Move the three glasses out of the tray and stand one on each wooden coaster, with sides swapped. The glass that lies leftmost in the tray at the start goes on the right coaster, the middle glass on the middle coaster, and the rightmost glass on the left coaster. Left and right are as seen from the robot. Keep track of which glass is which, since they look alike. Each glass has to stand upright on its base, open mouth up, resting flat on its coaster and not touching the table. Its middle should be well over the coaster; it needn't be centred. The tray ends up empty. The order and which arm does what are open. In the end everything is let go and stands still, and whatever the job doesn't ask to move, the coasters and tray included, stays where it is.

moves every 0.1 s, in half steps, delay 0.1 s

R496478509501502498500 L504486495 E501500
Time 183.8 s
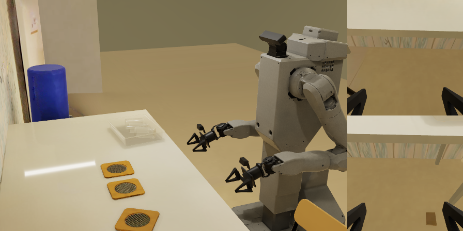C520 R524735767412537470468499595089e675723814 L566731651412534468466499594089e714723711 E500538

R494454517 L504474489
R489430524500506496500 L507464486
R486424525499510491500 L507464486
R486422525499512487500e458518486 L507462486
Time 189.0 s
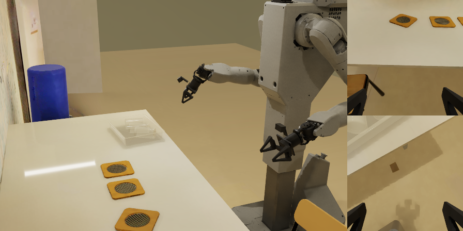C520 R516681821448585510520500598089e646657846 L598679625413538468466500594089e730650709 E500538

R500490513
R500492511
R500494504
R500496500
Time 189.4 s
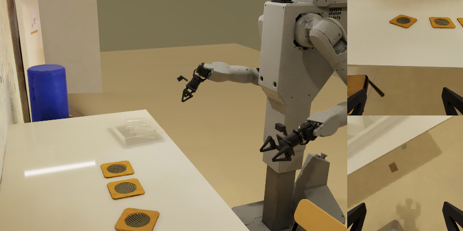C520 R515680824448585511520500598089e646656848 L598679625413538468466500594089e730650710 E500538

R501498496
R501496496
hold
hold
hold
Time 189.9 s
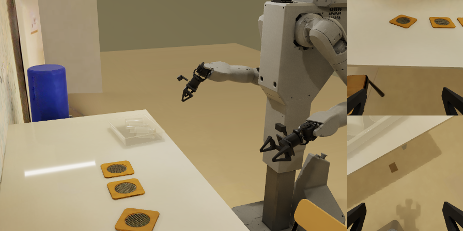C520 R516680824448584511520500598089e645655847 L598679624413538468466500594089e729650710 E500538

B504503499
B508506499
B512509500
B515511500
B516512500
B516512500
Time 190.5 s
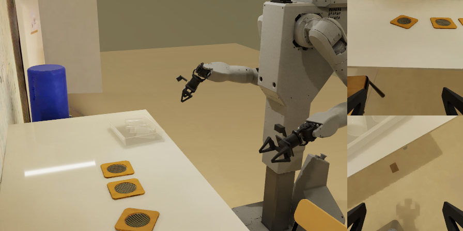C520 R514680821448584511520500598089e644655845 L596679621413538468466500594089e728650707 E500538

B516512500
B516512499
B516512499
B516512500
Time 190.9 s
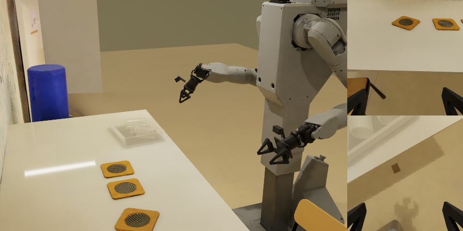C520 R511680817448584511520500598089e642655841 L593679618413538468466500594089e725650703 E500538

B516512500
B516512500
B516512500
B516512500
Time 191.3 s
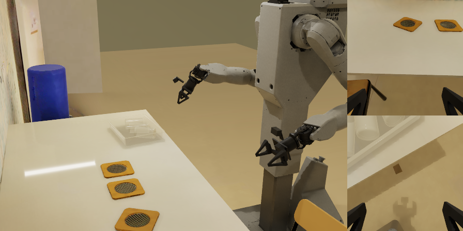C520 R508680812448584511520500598089e639655836 L590679613413538468466500594089e722650699 E500538

B516512500
B516512500
B516512500
B516512500
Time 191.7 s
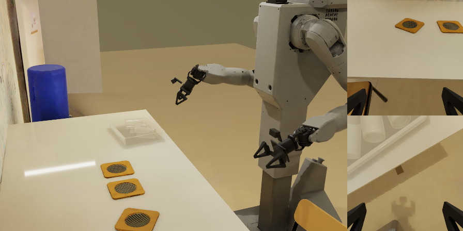C520 R506680808448584511520500598089e636655832 L588679609413538468466500594089e720650695 E500538

B517512500
B517512500
B517512500
B516513500
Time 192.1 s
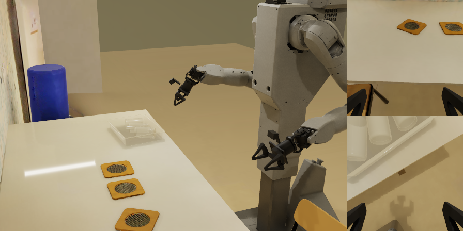C520 R503680804448584511520500598089e633655828 L585679605413538468466500594089e717650690 E500538

B516513500
B516513500
B516512500
B516512500
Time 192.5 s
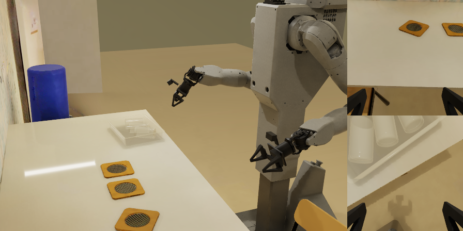C520 R500680800448584511520500598089e631655824 L582679600413538468466500594089e714650686 E500538

B516512500
B516512500
B516512500
B516512500
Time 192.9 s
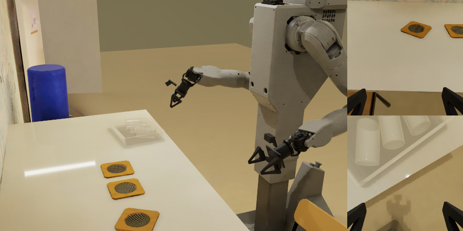C520 R498680795448584511520500598089e628655819 L580679596413538468466500594089e712650682 E500538

B516512500
B516512500
B516512500
B516512500
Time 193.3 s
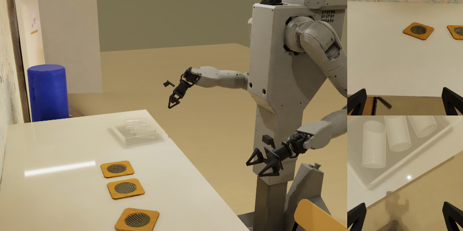C520 R495680791448584511520500598089e625655815 L577679592413538468466500594089e709650678 E500538

B516512500
B516512500
B516512499
B517512500
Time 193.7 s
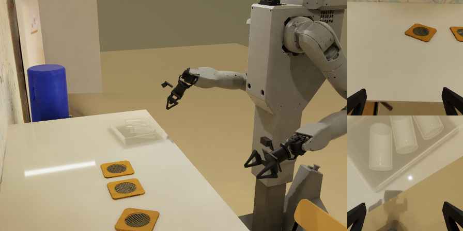C520 R492680787448584511520500598089e623655811 L574679588413538468466500594089e706650673 E500538

B517512500
B517512500
B516513500
B516513500
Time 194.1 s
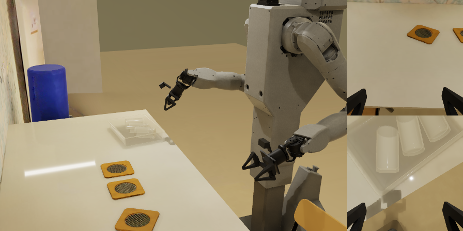C520 R490680783448584511520500598089e620655807 L572679583413538468466500594089e703650669 E500538

B516512500
B516512500
B516512500
B516512500
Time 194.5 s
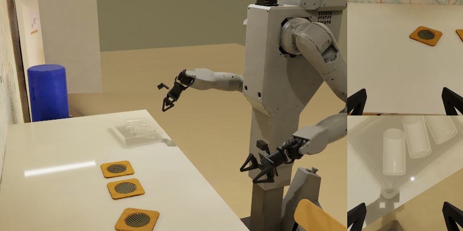C520 R487680778448584511520500598089e617655803 L569679579413538468466500594089e701650665 E500538

B516512500
B516512500
B516512500
B516512500
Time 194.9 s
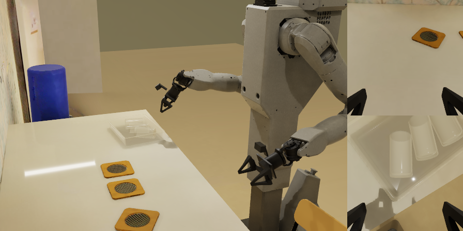C520 R484680774448584511520500598089e615655798 L566679575413538468466500594089e698650661 E500538

B516512500
B516512500
B516512500
B516512500
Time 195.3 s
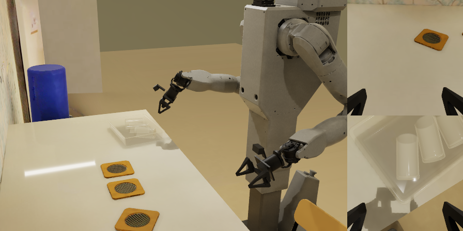C520 R482680770448584511520500598089e612655794 L564679571413538468466500594089e696650656 E500538

B516512500
B516513500
B516513500
B517513500
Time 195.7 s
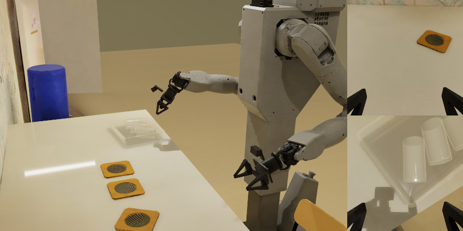C520 R479680766448584511520500598089e609655790 L561679567413538468466500594089e693650652 E500538

B517512500
B517512500
B516512500
B516512500
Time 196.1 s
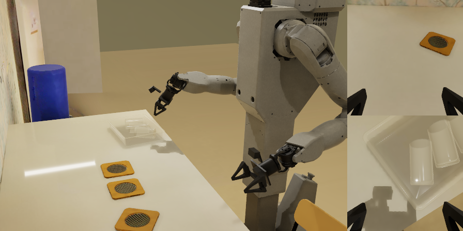C520 R476680761448584511520500598089e606655786 L558679562413538468466500594089e690650648 E500538

B516512500
B516512500
B516512500
B516512500
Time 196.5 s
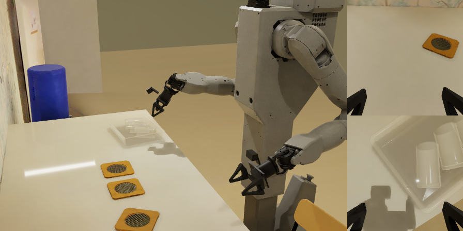C520 R474680757448584511520500598089e604655781 L556679558413538468466500594089e688650644 E500538

B516512500
B516512500
B516512500
B516512500
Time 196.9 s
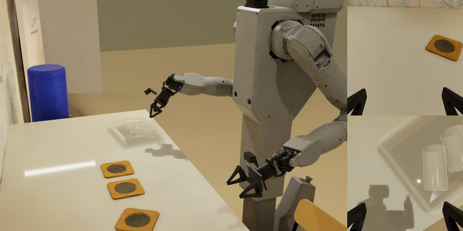C520 R471680753448584511520500598089e601655777 L553679554413538468466500594089e685650639 E500538

B516512500
B516512500
B516512500
B516513500
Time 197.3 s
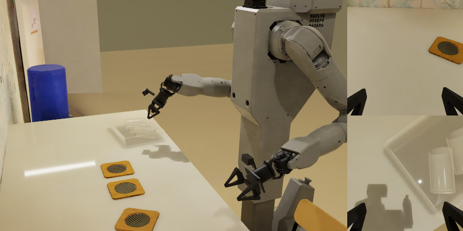C520 R468680749448584511520500598089e599655773 L550679550413538468466500594089e682650635 E500538

B512510500
B508507500
B505504500
hold
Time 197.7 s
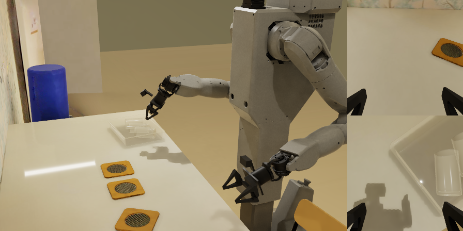C520 R467680746448584511520500598089e597655770 L549679547413538468466500594089e681650632 E499540

hold
E441596
E441596
E470551
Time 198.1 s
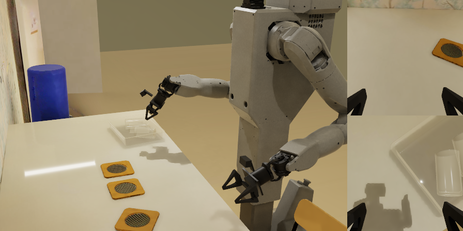C520 R467680746448584511520500598089e597655770 L549679546413538468466500594089e680650632 E494548

E499507
hold
hold
R493504521500498498482
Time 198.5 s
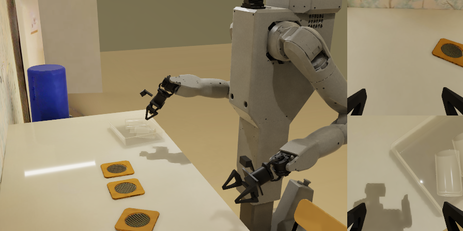C520 R467680746448584511520500598089e596655771 L549679546413538468466500594089e680650632 E488557

R483506544500498498482
R475510569503496492491e466448588
R474514575504494486500e455430608
R472514579503488482500e441410622
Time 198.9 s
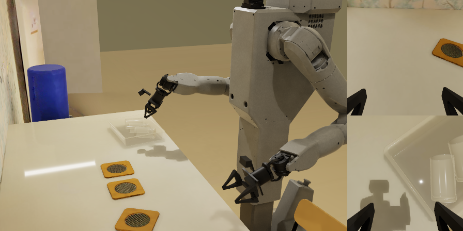C520 R463681753450586508517501598070e593649780 L549679546413538468466500594089e680650632 E488557

R469514586505486481500e432396627
R467514594505486479500e426380626
R464514602506484477500e418366625
R462514605504484474500e408352621
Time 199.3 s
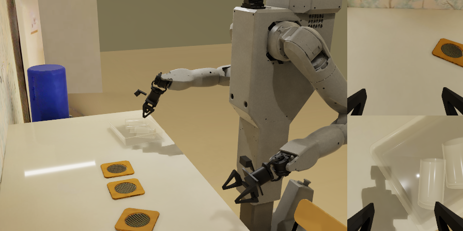C520 R460684763458591505510500599070e584636796 L549679546413538468466500594089e680650632 E488557

R458514613504482472500e397336616
R455514619505482470500e388324608
R453514624505480468500e378312599
R452516628505478466500e366304585
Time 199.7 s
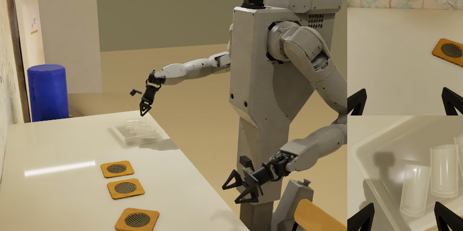C520 R455686773466594502503499600070e575621808 L549679546413538468466500594089e680650632 E488557

R448514638505478466500e356296571
R445512645505478466500e346292555
R442508653505478464500e338296538
R449500634507482471500e354314526
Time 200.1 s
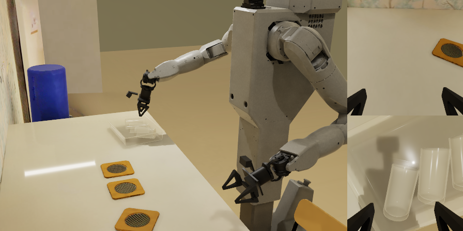C520 R453690782477597499495500600070e563605815 L549679546413538468466500594089e680650632 E488557

R447492635508484473500e371344512
R445480635508486477500e382370502
R444472629509490483500e399392497
R448468613506492487500e416410493
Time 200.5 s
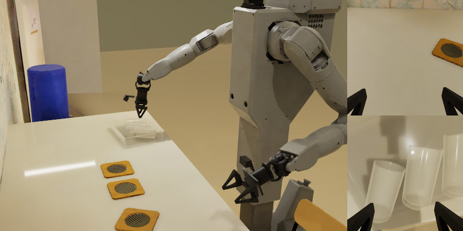C520 R450694790487599498488500599070e552594816 L549679546413538468466500594089e680650632 E488557

R458472601506492487500e431424491
R465476596504494486500e439436491
R467478596504494486500e443440489
R467474598504494488500e445442490
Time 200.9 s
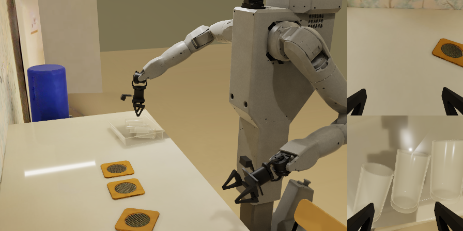C520 R447695794491600498485501599070e545588816 L549679546413538468466500594089e680650632 E488557

R466472604506494489500e445444490
R465472606506494487500e445446488
R465474612506494487500e444450485
R464478618504494484500e440452481
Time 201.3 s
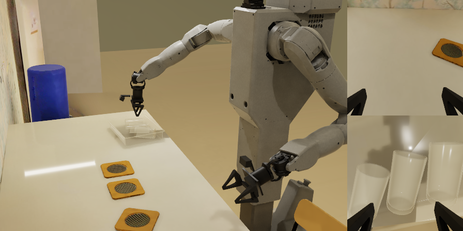C520 R446695796493600498483501599070e542587815 L549679546413538468466500594089e680650632 E488557

R462482626504494484500e435458476
R459486633504494484500e431466473
R459494635506494485500e430474469
R459504637506494485500e429482465
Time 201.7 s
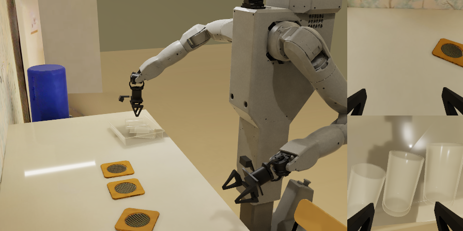C520 R445696798495600498482502598070e540587814 L549679546413538468466500594089e680650632 E488557

R460512629506496487500e429488465
R461516620506496489500e431492463
R463518610505496491500e433496463
R465514598505496491500e438494466
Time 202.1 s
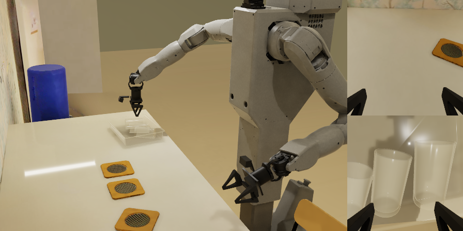C520 R445699804498600498481502598070e537587812 L549679546413538468466500594089e680650632 E488557

R464512590505496493500e440496467
R463512579505496495500e444496469
R465510571505496497500e448498470
R467512560504496499500e454500473
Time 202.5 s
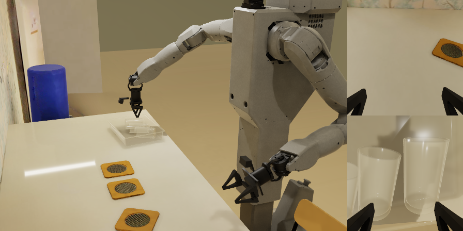C520 R444702808501600498481502598070e534587811 L549679546413538468466500594089e680650632 E488557

R468508550e459500476
R470502540e467498479
R471496528e474498484
R475490516e481496489
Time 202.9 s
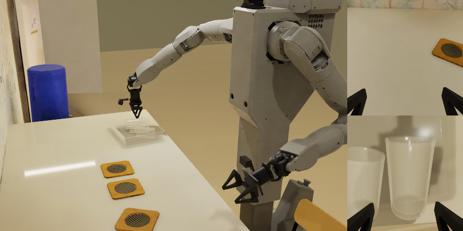C520 R443705815503600499480501598070e531588808 L549679546413538468466500594089e680650632 E488557

R479488505
R486492498
R496498499
hold
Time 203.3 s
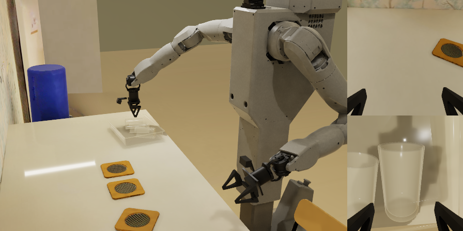C520 R441703815501600500480500598070e529588807 L549679546413538468466500594089e680650632 E488557

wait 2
R502518500502502498500
R506536499502504498500
R507548495
R505552493
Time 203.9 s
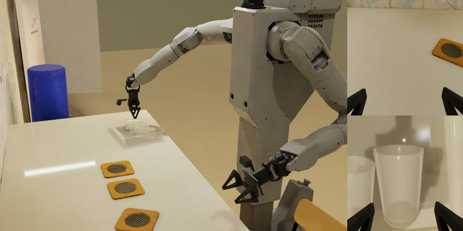C520 R441708815501600501481500598070e527590805 L549679546413538468466500594089e680650632 E488557

R504544499
R502534500
R502524500
R502518502
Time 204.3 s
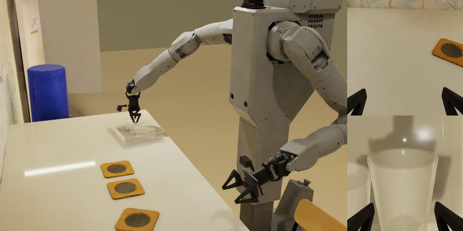C520 R441716815502600501481500598070e525595802 L549679546413538468466500594089e680650632 E488557

R504514501
R504510503
R502508500
R500506500
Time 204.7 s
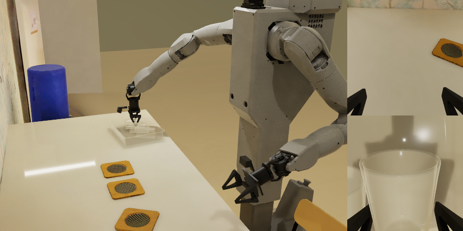C520 R441718815502600501481499598070e525596801 L549679546413538468466500594089e680650632 E488557

R502504500500500500480
R502502500500500500480
R502500502500500500488
R504500503500500500488
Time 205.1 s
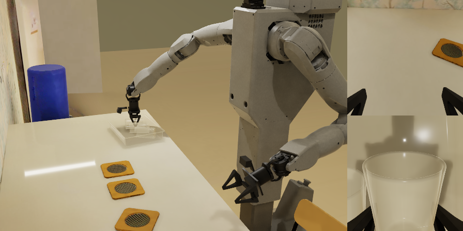C520 R441718815501600501481500598062e525596801 L549679546413538468466500594089e680650632 E488557

R504500503500500500488
R502470502
R500442500
R498412500498500510490
R490396498497500522490
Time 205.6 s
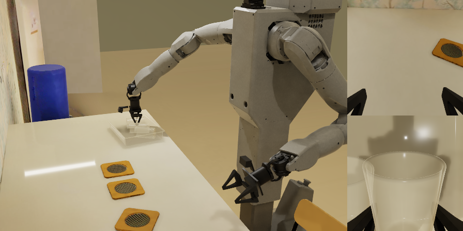C520 R443712813501600501480500598062e529591806 L549679546413538468466500594089e680650632 E488557

R496396489493498529490
R503406482493496533490
R504442486495496521490
R502474498497498506490
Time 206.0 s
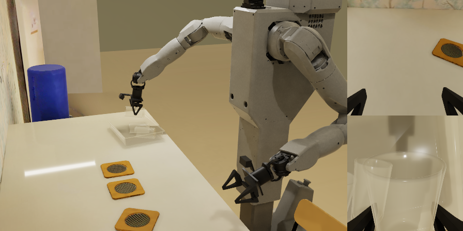C520 R442695810481598495478501598062e537579814 L549679546413538468466500594089e680650632 E488557

R497494504
R497498495
R497496495
R498494500
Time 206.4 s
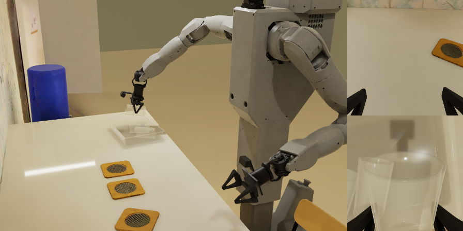C520 R442696810482598496478500598062e539578815 L548679547413538468466500594089e680650632 E488557

R498494500
R498494502
R498494502
R498496502
hold
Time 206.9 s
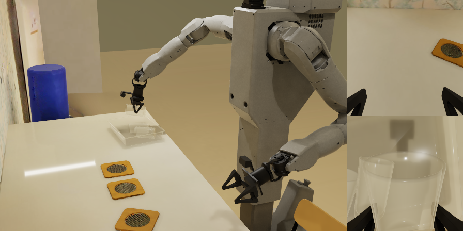C520 R442695810482598496478500598062e539577815 L548679547413538468466500594089e680650632 E488557

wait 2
R503488470
R504478444
R504476434495498503490
R504478432495498505490
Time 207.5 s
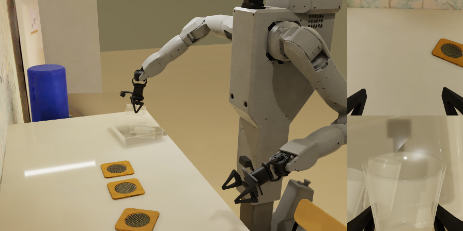C520 R442692802481598495477500597063e540576816 L548679547413538468466500594089e680650632 E488557

R510480435497498504490
R508486459
R503490468
R502492472498500502490
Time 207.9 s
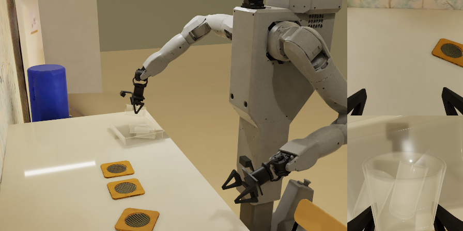C520 R444690793480598494476501597063e541574817 L548679547413538468466500594089e680650632 E488557

R503494470497498504490
R503494464
R503494466497498504490
R503494466495498503490
